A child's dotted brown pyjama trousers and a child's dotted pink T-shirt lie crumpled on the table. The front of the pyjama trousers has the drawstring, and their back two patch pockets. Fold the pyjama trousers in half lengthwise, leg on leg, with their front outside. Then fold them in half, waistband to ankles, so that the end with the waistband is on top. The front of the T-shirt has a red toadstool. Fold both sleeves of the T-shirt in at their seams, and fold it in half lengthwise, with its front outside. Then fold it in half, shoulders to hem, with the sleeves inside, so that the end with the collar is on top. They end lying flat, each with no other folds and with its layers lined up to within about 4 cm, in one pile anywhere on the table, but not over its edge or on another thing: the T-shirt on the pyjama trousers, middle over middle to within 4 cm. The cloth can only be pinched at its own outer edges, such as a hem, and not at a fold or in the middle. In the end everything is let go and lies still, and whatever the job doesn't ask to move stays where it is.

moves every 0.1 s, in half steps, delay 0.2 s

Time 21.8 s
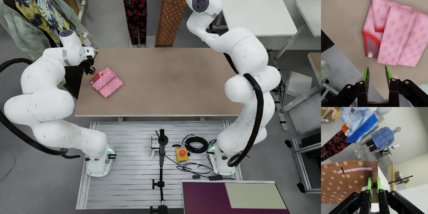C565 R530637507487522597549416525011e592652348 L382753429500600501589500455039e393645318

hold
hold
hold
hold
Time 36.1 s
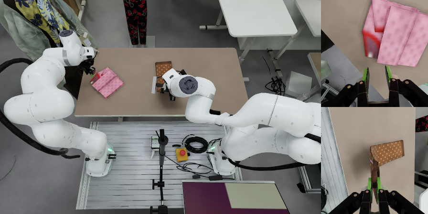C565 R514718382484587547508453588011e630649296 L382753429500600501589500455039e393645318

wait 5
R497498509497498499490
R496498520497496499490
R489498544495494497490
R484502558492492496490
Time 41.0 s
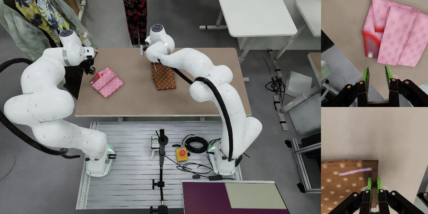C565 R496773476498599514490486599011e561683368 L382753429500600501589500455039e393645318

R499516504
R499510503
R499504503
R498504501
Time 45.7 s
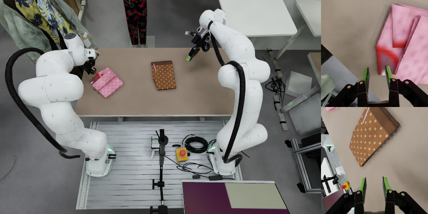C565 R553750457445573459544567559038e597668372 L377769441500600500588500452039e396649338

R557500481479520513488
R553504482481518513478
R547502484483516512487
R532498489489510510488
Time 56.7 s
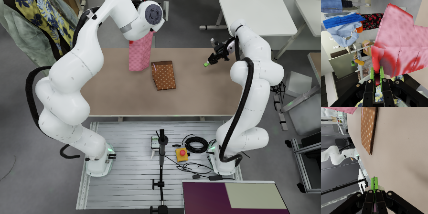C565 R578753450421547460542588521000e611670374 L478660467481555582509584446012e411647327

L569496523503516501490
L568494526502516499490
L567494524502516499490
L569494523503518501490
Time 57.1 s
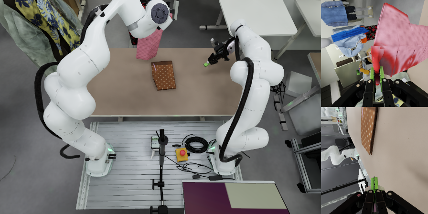C565 R578753450421547460542588521000e611670374 L493659472492553585502585447012e416649335

L565494524503516501490
L558494521502514499490
L543494515500510500490
L534496512501508502490
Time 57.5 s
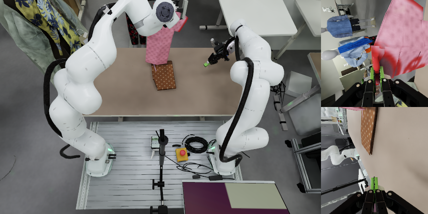C565 R578753450421547460542588521000e611670374 L505658475500551586497586449012e420652340

L531498511501508502490
L531500511500506500490
L523500511500506500490
L520498508
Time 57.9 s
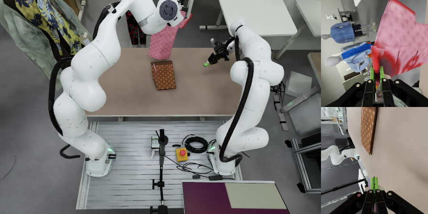C565 R578753450421547460542588521000e611670374 L511657477504551586494586450012e423655344

L514500504
L516500503500504500490
L515500506
L517500507500504500490
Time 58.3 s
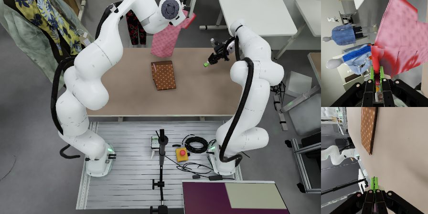C565 R578753450421547460542588521000e611670374 L514657478506550586492586450012e425656346

L515502506
L509502503
hold
hold
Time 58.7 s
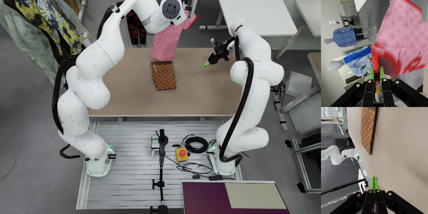C565 R578753450421547460542588521000e611670374 L516657479508550586492586450012e426657347

hold
hold
hold
hold
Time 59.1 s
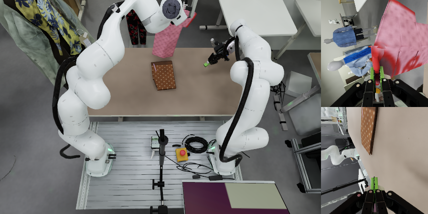C565 R578753450421547460542588521000e611670374 L516657479508550586491586450012e426657347

hold
hold
hold
hold
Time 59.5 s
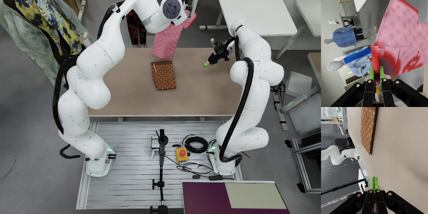C565 R578753450421547460542588521000e611670374 L516657479508550586491586450012e426657347

hold
hold
hold
hold
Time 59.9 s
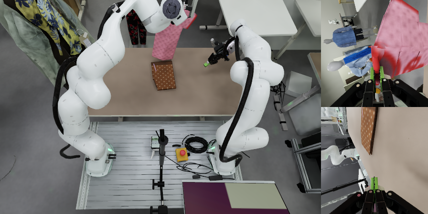C565 R578753450421547460542588521000e611670374 L516657479508550586491586450012e426657347

hold
hold
hold
hold
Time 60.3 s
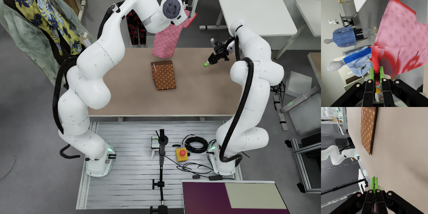C565 R578753450421547460542588521000e611670374 L516657479508550586491586450012e426657347

hold
hold
hold
hold
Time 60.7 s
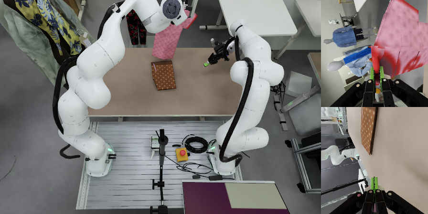C565 R578753450421547460542588521000e611670374 L516657479508550586491586450012e426657347

hold
hold
hold
hold
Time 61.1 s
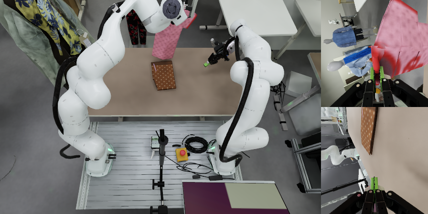C565 R578753450421547460542588521000e611670374 L516657479508550586491586450012e426657347

hold
hold
hold
hold
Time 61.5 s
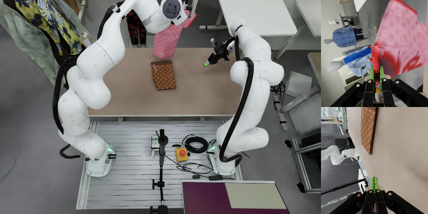C565 R578753450421547460542588521000e611670374 L516657479508550586491586450012e426657347

hold
hold
hold
hold
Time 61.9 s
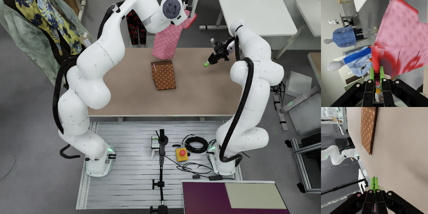C565 R578753450421547460542588521000e611670374 L516657479508550586491586450012e426657347

hold
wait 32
L498508494
L499518490
L496536476
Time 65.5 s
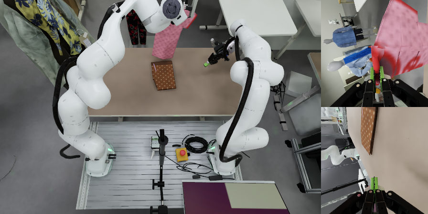C565 R578753450421547460542588521000e611670374 L516658479508551586491586450012e425656346

L494546468502502499490
L492550456
L488548453500500500490
L488544445496498501490
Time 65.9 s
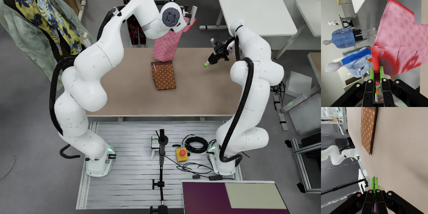C565 R578753450421547460542588521000e611670374 L516666473509551586491586450012e422653341

R499500498 L492540444
R496500493 L490538440496500499490
R492500488 L490536438
R485500482 L487532437496500499490
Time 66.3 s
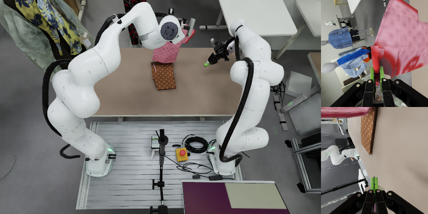C565 R578753449421546459541589521000e611669373 L514676460509553584491584447012e417649332

R482500477 L490530434494498502490
R480500473 L489530436492498501490
R481502475 L489532436490498501490
R482502477 L487536437488500502490
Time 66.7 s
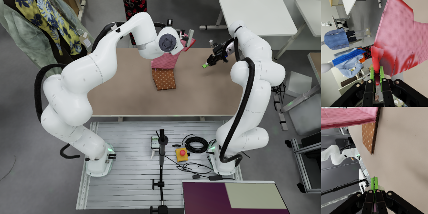C565 R574753445421546459541589521000e610666370 L513681449508557582491582444012e413647325

R480502479 L489536436486500503490
R480500479 L490538438484500503490
R481500481 L488538441484498503490
R481502481 L490540440483498499490
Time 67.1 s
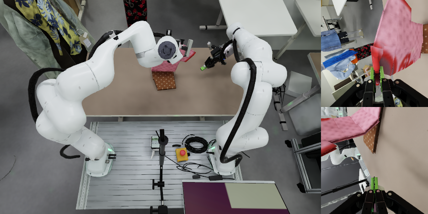C565 R570753440421547459542588521000e608663366 L511690435507566575490575435012e410645318

R479502482 L490540440484500497490
R478500480 L487542443484502495490
R478500480 L490546444483500493490
R481500481 L491548448482500491490
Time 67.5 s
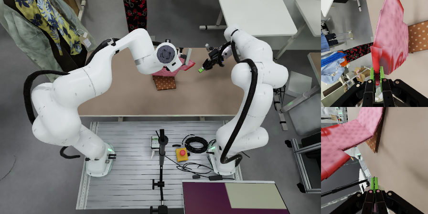C565 R566753435422547459542588521000e607660363 L510698423509575566492567426012e406645313

R479500482 L490546451484500491490
R479500482 L478542474483496487490
R477498480 L472542492480492486490
R477498482 L466538518478490484490
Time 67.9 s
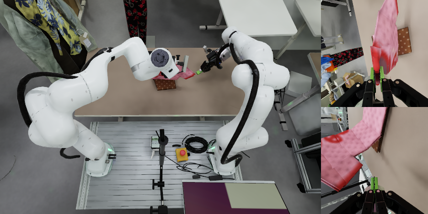C565 R562753431422547459542588521000e606657360 L507708415514582556499557418012e403644310

R480498486 L466532524478490484490
R486500490 L474520523484492489490
R487500492 L482518516487494492490
R487498494 L487516511489494493490
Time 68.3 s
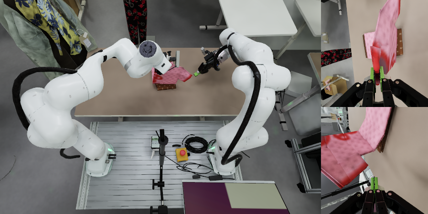C565 R558753428422547459542588521000e605656357 L500713420519587546511544411012e402644311

R489498493 L484514514491496492490
R492498496 L487512511492496494490
R494500496 L491512505492496496490
R495500497 L495508504
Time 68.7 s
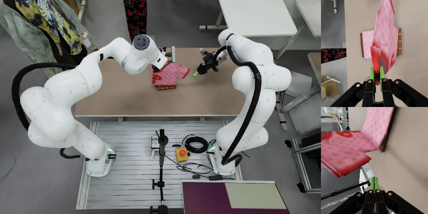C565 R557752427422547459542588521000e604655356 L498715423522589541516538409012e401644312

R495498497 L493506504495498497490
R493498498 L491508505494498496490
R492498496 L490510508494498496490
R493500498 L495510504
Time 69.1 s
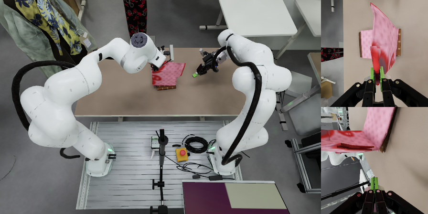C565 R556752426422547459542588521000e604655355 L496716424523589538519535408012e402644313

L498506501
hold
hold
hold
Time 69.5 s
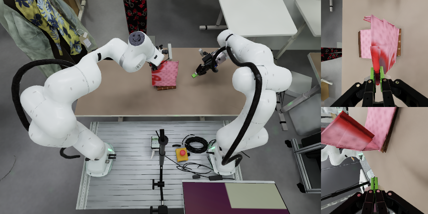C565 R555752426421547459542588521000e604654355 L496717425524590537520533408012e401644314

hold
hold
hold
hold
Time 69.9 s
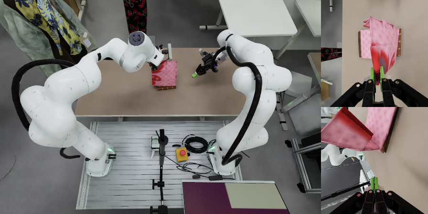C565 R555752426421547460542588521000e604654355 L496718425524590537520533408012e401644314

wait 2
R491500499 L501500489
R480498498 L502500482
R458498499502498499500 L502500468502500499490
R444498502 L502500461504502501490
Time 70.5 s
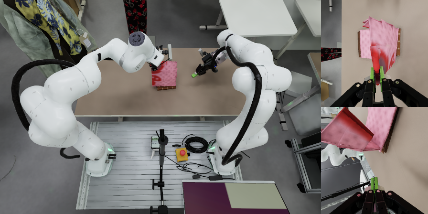C565 R552752426421547459541588521000e603654355 L496718422524590537519533408012e400644312

R438498510 L502500468
R441498518 L500500481
R442500528
R438502529 L498502501
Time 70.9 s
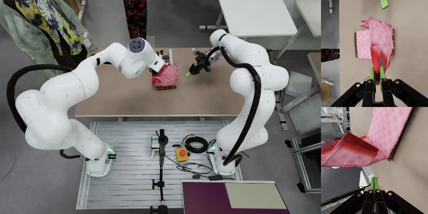C565 R541751427422547459542588522000e600655356 L496718417524589538518535408012e398644309

R437502525 L499502504
R437502519 L501502508
R436504511 L503506520496500501490
R437504507 L503508528492498503490
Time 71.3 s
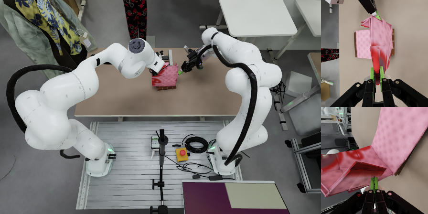C565 R528751432422547459542588522000e597658359 L496718417524589538518534408012e399644310

R453508512 L504512543490496501490
R468512517 L505514551490496501490
R486520526 L501520561488496502490
R491522530 L503522565487496504490
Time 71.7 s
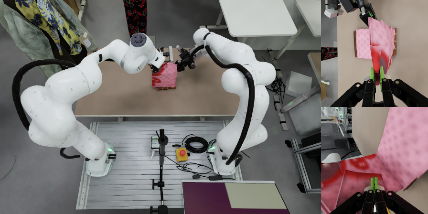C565 R517754435422547459542588522000e593661363 L496721426522592532520528406012e404645318

R496522533 L504526562489496504490
R499522534 L503528560491494503490
R498524532 L503534560491494505490
R498524532 L503534560491496505490
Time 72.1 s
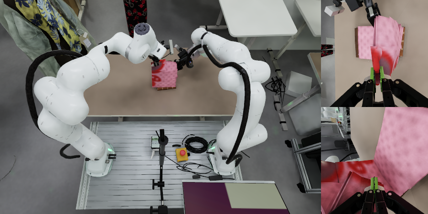C565 R516758440422547460542588522000e592665368 L496727437519595526523521405012e411647329

R501524529 L505536558492496507490
R503522528 L500538555494494506490
R506520523 L499542553496494506490
R504518520 L497546554499494504490
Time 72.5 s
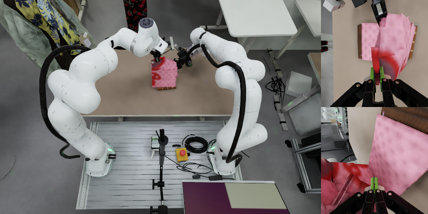C565 R516764447422547460542588522000e592671374 L496736450513597520526516405012e419652341

R512516517 L498546549500494506490
R519514519 L498544545500492506490
R538508519 L498542539498494507490
R551502521 L494544534498496507490
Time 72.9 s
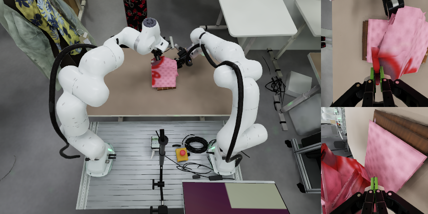C565 R519767451422547460542588522000e593675377 L496746459508598520530516406012e424658350

R563496519 L495542529500496506490
R565494518 L496542527500496506490
R563490517 L496542525500494506490
R563484517 L493542523499494504490
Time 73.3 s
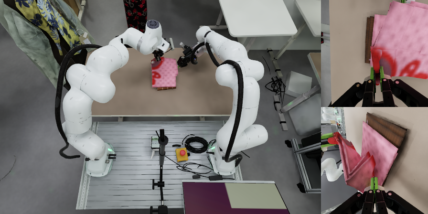C565 R530767455422547460542588522000e596677379 L495754463504598519531516406012e427663355

R559478514 L492540520499494504490
R551478508 L493534517499494504490
R535484505 L496526514
R528486501 L497518509501498504490
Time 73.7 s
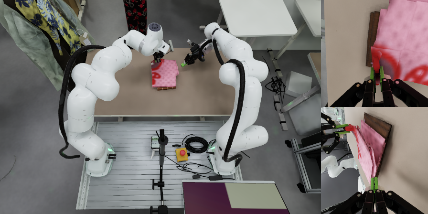C565 R543762458421547460542588522000e601677380 L493763467501598517534516408012e430667359

R526484502 L494514508
R526484502 L496516508501498504490
R521486499 L496516508
R515492499 L498512507499498503490
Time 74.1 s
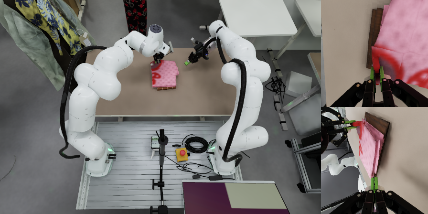C565 R548759459422547460541588522000e603677380 L493767468499598517535517408012e431669361

R510494499 L498506507
R513492500 L497506505
R515492499 L497508505501498502490
R517490501 L497510505
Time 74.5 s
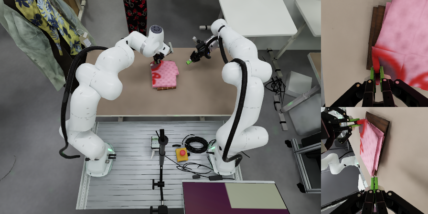C565 R549758459422547460542588522000e604676379 L492768469498599517535516408012e432670362

R513492500 L499510504
R506496498 L499504504
L499500504
L497500503
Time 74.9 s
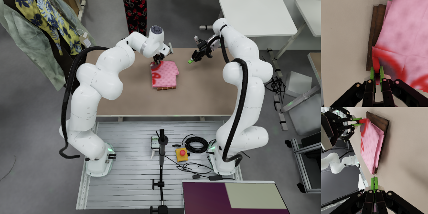C565 R551757459422547460541588522000e604676379 L492769469497599517536517408012e432671362

hold
hold
hold
hold
hold
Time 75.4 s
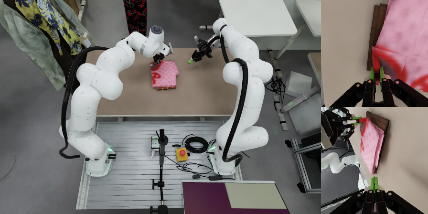C565 R552757459422547459542588522000e604676379 L492769469497598517536517408012e432671362

R494506496
R489514491
R476530485
R468538479
R462542475
R462542475
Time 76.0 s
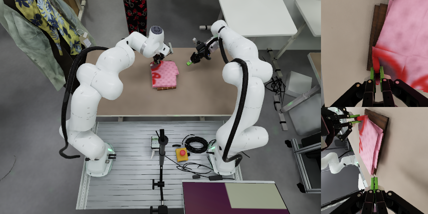C565 R546763455422547459542588522000e603675379 L492769469497598517536517408012e432671362

R465534478
R466528480
R480512490
R485506492
